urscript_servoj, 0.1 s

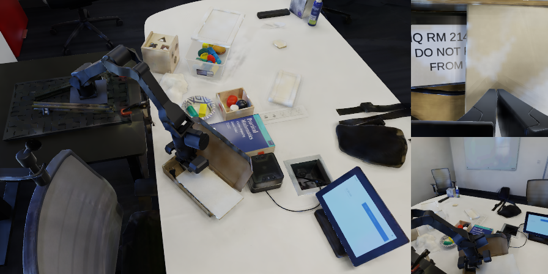R joints -45 143 90 -22 4 -76, 333 -357 54, 13 -23 -96, 49 -83 27, 1. Camera 243 -975 1045, 14 60 -79, 97 -22 1
servoj([-0.7934, 2.4878, 1.5720, -0.3925, 0.0676, -1.3339])
rq_move(253)

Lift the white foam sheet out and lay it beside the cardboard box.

servoj([-0.7899, 2.3865, 1.4341, -0.2989, 0.0801, -1.3340])
rq_move(224)
